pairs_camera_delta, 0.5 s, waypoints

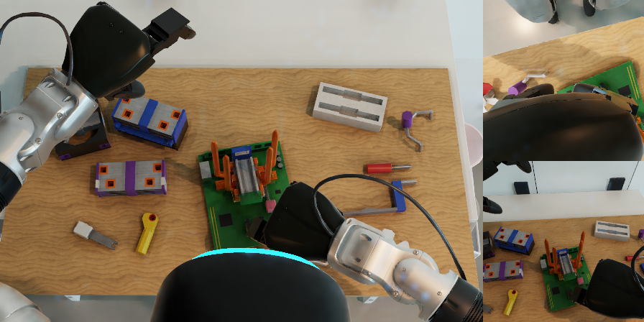R 67 107 802, 0 40 92, -97 -22 10, 20, tips -30 71 134, -28 98 126, -56 40 57. L -91 -117 736, 43 -3 90, 64 -69 -34, 79, tips 11 38 133, 9 130 136, 43 42 57. Camera 859, -1 -38 -92

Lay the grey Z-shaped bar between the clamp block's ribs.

R: position x=+66 y=-3 z=+9 rotation rx=+1.3 ry=+14.1 rz=+32.9 grip=-3 index index_x=+0 index_y=+1 index_z=+0 | L: position x=+0 y=+0 z=+0 rotation rx=+0.0 ry=+0.0 rz=-0.1 grip=+4 thumb thumb_x=+0 thumb_y=+0 thumb_z=+0 index index_x=+0 index_y=-1 index_z=+0
